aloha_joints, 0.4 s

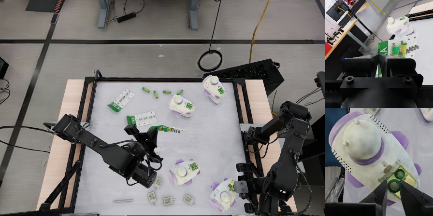R joints 68 87 69 -63 19 63, -249 -298 159, -2 36 -93, 100 6 0, 13. L joints -29 112 108 -75 -74 142, -48 39 313, 81 -52 -26, -56 -55 -62, 1. Camera -287 16 1031, 42 0 -91, 1 -100 1
[-0.512, 1.961, 1.880, -1.307, -1.295, 2.478, 0.02, 1.185, 1.515, 1.206, -1.105, 0.328, 1.097, 0.16]

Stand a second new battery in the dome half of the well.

[-0.512, 1.961, 1.880, -1.307, -1.295, 2.478, 0.00, 1.185, 1.517, 1.174, -1.068, 0.327, 1.088, 0.35]
